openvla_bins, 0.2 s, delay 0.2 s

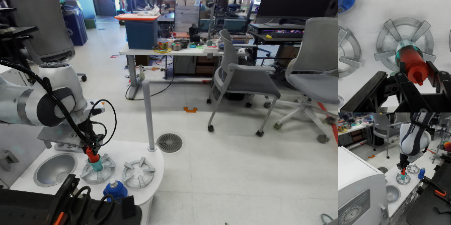R -302 150 636, -1 80 59, -99 -11 12, 35. Camera 622, 1 -80 -60

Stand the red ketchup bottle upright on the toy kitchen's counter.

128 120 125 128 128 128 0
